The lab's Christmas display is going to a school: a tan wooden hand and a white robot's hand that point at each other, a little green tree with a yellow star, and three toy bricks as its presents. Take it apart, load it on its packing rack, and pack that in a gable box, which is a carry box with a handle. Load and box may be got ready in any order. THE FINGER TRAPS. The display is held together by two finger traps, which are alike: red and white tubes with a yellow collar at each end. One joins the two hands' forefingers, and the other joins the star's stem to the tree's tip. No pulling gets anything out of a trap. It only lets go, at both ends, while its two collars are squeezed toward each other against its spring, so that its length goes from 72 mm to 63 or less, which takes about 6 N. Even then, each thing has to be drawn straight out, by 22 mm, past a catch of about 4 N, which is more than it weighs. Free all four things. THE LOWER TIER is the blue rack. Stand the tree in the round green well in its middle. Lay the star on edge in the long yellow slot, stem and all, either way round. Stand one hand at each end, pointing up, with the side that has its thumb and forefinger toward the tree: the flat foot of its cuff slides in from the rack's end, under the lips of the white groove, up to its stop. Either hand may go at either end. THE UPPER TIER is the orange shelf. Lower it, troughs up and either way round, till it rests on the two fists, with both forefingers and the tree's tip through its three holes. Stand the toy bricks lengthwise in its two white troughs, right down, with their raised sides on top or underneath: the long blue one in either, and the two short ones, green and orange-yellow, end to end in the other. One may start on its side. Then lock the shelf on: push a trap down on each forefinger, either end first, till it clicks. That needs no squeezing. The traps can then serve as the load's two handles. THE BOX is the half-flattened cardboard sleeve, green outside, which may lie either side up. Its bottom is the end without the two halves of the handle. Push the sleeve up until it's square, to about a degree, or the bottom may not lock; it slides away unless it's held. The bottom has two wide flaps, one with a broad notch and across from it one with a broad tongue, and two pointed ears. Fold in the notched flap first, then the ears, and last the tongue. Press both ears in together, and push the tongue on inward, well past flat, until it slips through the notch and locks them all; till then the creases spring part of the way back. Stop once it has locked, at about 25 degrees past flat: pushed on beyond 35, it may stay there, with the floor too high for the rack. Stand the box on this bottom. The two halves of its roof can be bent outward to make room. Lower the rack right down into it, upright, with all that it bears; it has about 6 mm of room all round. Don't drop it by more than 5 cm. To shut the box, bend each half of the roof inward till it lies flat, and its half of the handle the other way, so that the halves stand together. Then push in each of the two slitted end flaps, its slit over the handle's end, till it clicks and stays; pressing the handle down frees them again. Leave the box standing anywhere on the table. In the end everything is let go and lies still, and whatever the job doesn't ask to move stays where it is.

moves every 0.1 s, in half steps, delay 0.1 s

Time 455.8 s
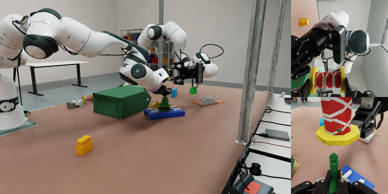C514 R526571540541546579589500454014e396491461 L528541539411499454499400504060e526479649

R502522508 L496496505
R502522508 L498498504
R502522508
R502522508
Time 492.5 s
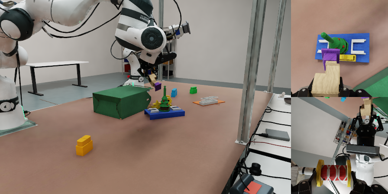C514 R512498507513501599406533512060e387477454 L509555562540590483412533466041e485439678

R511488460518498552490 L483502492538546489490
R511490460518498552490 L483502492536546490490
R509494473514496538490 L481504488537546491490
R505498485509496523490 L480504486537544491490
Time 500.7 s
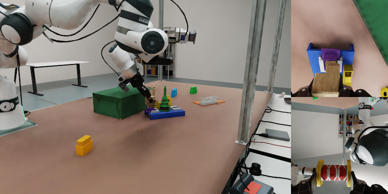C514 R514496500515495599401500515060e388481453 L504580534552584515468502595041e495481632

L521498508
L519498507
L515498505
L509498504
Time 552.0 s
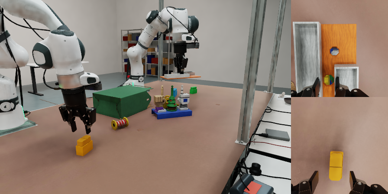C514 R436582429505599515595500467059e350443462 L548544551505600500530498405030e524459668

L433484452501504506490
L435500455502504508490
L448514464502502508490
L465522477503502505490
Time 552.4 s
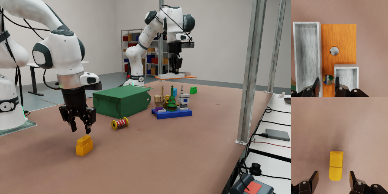C514 R436582429505599515595500467059e350443462 L539544543505600500527498404030e522461662

L483528487
L495526496
L502520499
L503516498
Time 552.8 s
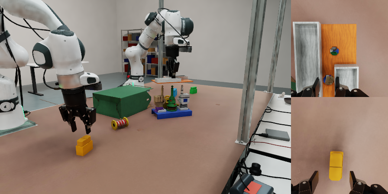C514 R436582429505599515595500467059e350443462 L535549541503600502527501404030e522464659

L502512496
L500512496
L498514497
L499514498
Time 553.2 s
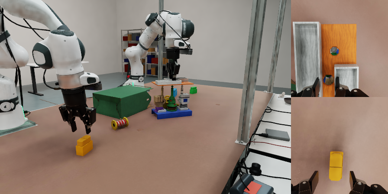C514 R436582429505599515595500467059e350443462 L536552541502600502527501404030e523465658

L499510498
L498504501
hold
L498496501
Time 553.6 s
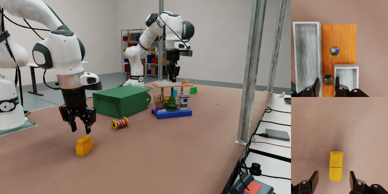C514 R436582429505599515595500467059e350443462 L536554541502600502527501404030e523466658

L498496501
L498496501
L499496503
L499496503
L499496503
L499496503
L499496503
L499496503
L499496503
L499496503
L499496505
L499496505
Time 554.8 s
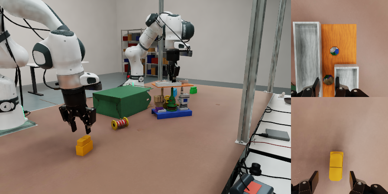C514 R436582429505599515595500467059e350443462 L535554540502600501527500404030e523466658

L501494506
L501494506
L501494506
L501494506
L501494506
L501494506
L501494506
L501496506
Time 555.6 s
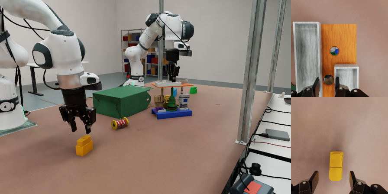C514 R436582429505599515595500467059e350443462 L535554540503600501527500404030e523465658

L502498503
L502500503
L502502503
L504504502
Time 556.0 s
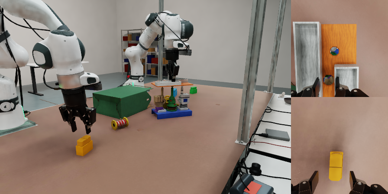C514 R436582429505599515595500467059e350443462 L535553541503600501526500404030e523465658

L504502502
L503502501
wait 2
L505502504
L504504507
L504508507
L503510505
L502508503
L501504502
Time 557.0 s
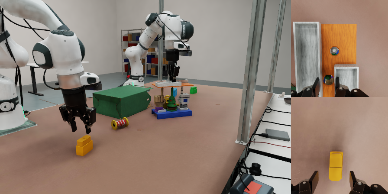C514 R436582429505599515595500467059e350443462 L536554542503600501527500404030e523465659

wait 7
L497504499
L498506501
L500528500
L500544500
L502554499
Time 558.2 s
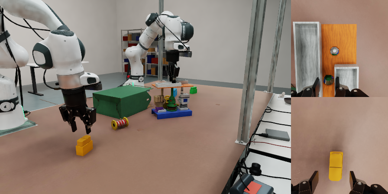C514 R436582429505599515595500467059e350443462 L536556542503600501527500404030e523465659

L500544496
L499540494
L499540494
L500540493
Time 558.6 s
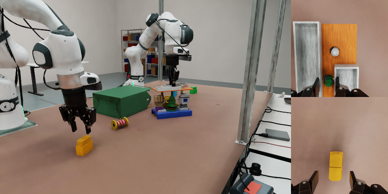C514 R436582429505599515595500467059e350443462 L536561543504600501526500403030e524465659

L500538493
L500536493
L500534493
L499534494
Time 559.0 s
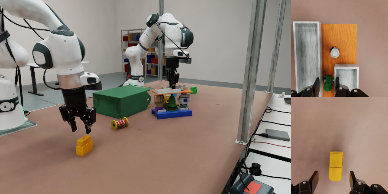C514 R436582429505599515595500467059e350443462 L536565543503600500526500403030e525466658

L499532494
L499526494
L500520493
L500516493
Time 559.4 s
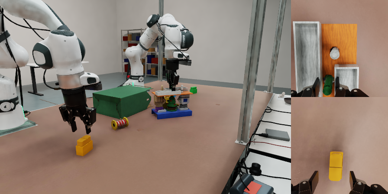C514 R436582429505599515595500467059e350443462 L536567543503600500526499404030e526467658

L500516493
L500516493
L500516493
L500516493
L500516493
L500514493
L500510493
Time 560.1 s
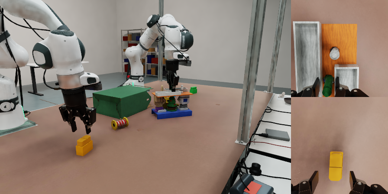C514 R436582429505599515595500467059e350443462 L536568543503600501526500404030e526468658

L500502493
hold
hold
hold
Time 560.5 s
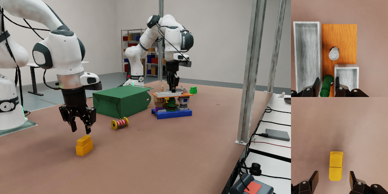C514 R436582429505599515595500467059e350443462 L536569542503600501527500404030e526469657

L499500498500500500516
L499500498500500500516
L499500498500500500516
L499500498500500500510
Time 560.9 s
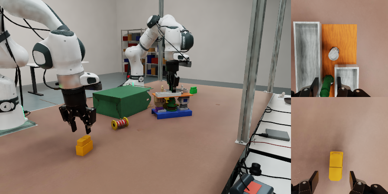C514 R436582429505599515595500467059e350443462 L536569542503600501527500404041e526469657

hold
L499496498
L497496499
L498496501
L498496501
L498496501
L498496501
L497450502
L496402500
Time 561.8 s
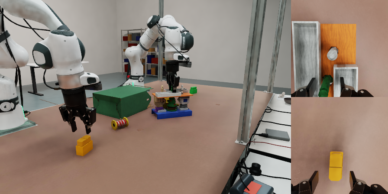C514 R436582429505599515595500467059e350443462 L536569541503600501527500404046e526469657

L496366509
L497346518
L510384550500498504514
L524430577500498507514
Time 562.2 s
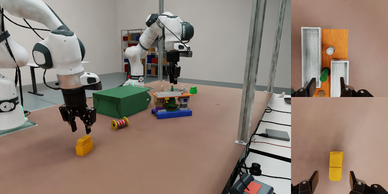C514 R436582429505599515595500467059e350443462 L537553540505600500528498404046e524465659

L531474589501498509514
L535504603502498511500e492440580
L532518602500498512500e486442581
L530518603496498509500
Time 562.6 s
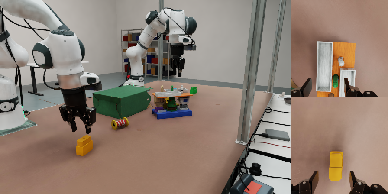C514 R436582429505599515595500467059e350443462 L544547549503600500531500405060e524459666

L520512586496500505500
L521508588498498504500
L520506591498498504500
L526508597496498505500
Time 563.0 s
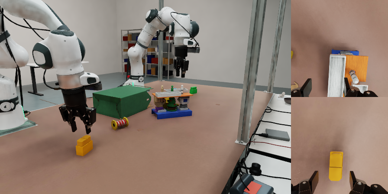C514 R436582429505599515595500467059e350443462 L550550560500600499533500406060e524454675

L518506580
L523510584498496504500
L524510589498496504500
L527512594496496505500
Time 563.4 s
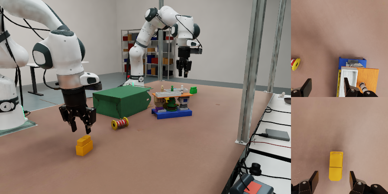C514 R436582429505599515595500467059e350443462 L556551570498600499535499406060e522451682

L520508579496496505500
L523510584498496504500
L523510587498496504500e441460534
L526512592495494503500e435458532
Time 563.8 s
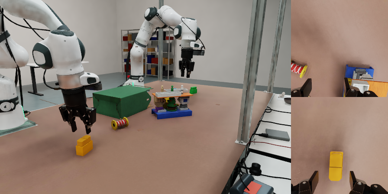C514 R436582429505599515595500467059e350443462 L562553580495600497538500407060e521448687

L520508579496496500500
L527510587497494499500
L526510589498494501500
L528512595497492502500
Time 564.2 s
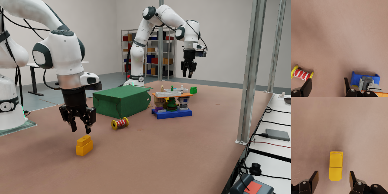C514 R436582429505599515595500467059e350443462 L567555590493600496540499408060e517445692

L520510579497494502500
L522512582497494502500
L523514587497494502500
L527514594497492502500
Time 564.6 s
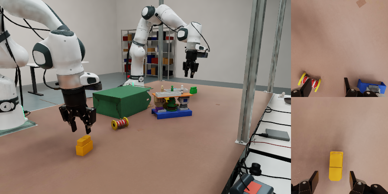C514 R436582429505599515595500467059e350443462 L572557601490599494543499410060e514443695

L520512579497492499500
L522512582497492499500e442476498
L521514584497492499500
L527514594497492499500
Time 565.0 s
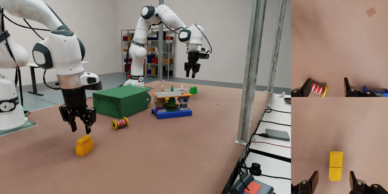C514 R436582429505599515595500467059e350443462 L576558611487599492546499411060e512442698

L524512581499492498500
L525512588497490499500
L525514590497490499500
L527516598497490502500
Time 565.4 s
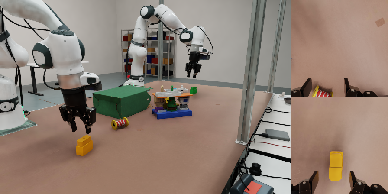C514 R436582429505599515595500467059e350443462 L581560622485598491548499412060e510441699

L522514582497492499500
L521514584497490499500
L520514586497490502500
L522514597497490502500
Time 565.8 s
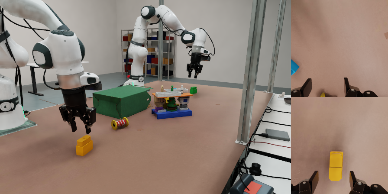C514 R436582429505599515595500467059e350443462 L585562633484598489551499414060e510440702

L517512581498490501500
L516512584497490502500
L514512585495490503500
L515514594496490505500
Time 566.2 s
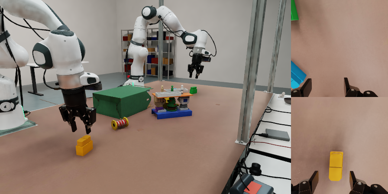C514 R436582429505599515595500467059e350443462 L590564644483598487555499417060e510441704

L507510577496492505500
L509512579494490506500e491496505
L510514578493490507500
L513514586494490509500
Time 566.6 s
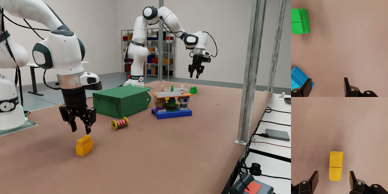C514 R436582429505599515595500467059e350443462 L594566656482597486559499419060e511441707

L509510565493492507500
L512510563491492508500
L517510567491492508500
L523512580491490508500
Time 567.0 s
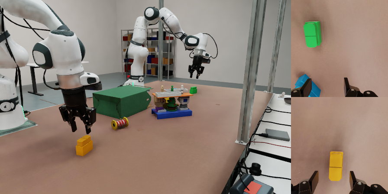C514 R436582429505599515595500467059e350443462 L597568667480597485562500422060e512442710

L519510566491492508500
L519518570491494508500
L518524571493494507500
L519528573494494506500
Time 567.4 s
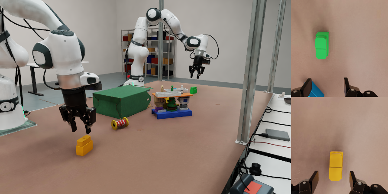C514 R436582429505599515595500467059e350443462 L600570678478596481566500425060e515443714

L512522554494496506500
L503530531495498503500
L493534511
L488538503
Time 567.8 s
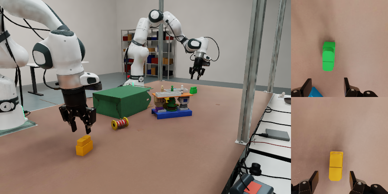C514 R436582429505599515595500467059e350443462 L602574685476595479568501427060e519446719

L490538504
L490536504
L490532504
L491530505
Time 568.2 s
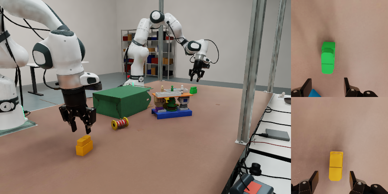C514 R436582429505599515595500467059e350443462 L601578684475594478567500426060e521448721

L491528505
L490528506e504500491
L490526506e504500491
L493520507
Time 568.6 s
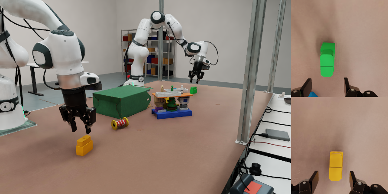C514 R436582429505599515595500467059e350443462 L601581684475594478567500426060e522449721

L494512506
L494508506
L495506508
L495506508
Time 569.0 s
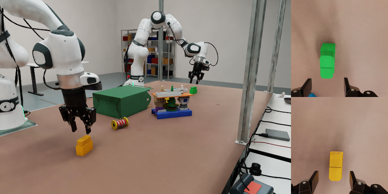C514 R436582429505599515595500467059e350443462 L601582683475594478567501426060e523449721

L495506508
L495506508
L495506508
L493506507
L493504504
L494500501
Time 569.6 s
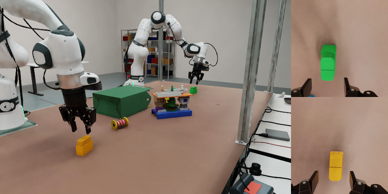C514 R436582429505599515595500467059e350443462 L601584684476595478568500426060e523449721

L496496500
L496494500
L497494502
L491516496500504500500
L484536493500506500500
L480548491500508500500
L482552490498510501500
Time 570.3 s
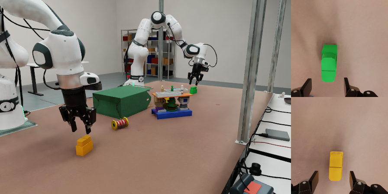C514 R436582429505599515595500467059e350443462 L599586684476595479567500426060e523449721

L487544494498510501500
L493534497498508501500
L497522499499506498500
L500514500
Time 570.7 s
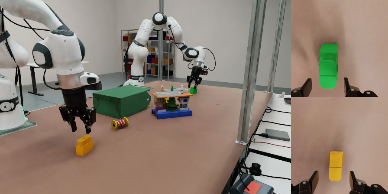C514 R436582429505599515595500467059e350443462 L597592682474594479565500424060e526452722

L501508502
L499504503
hold
hold
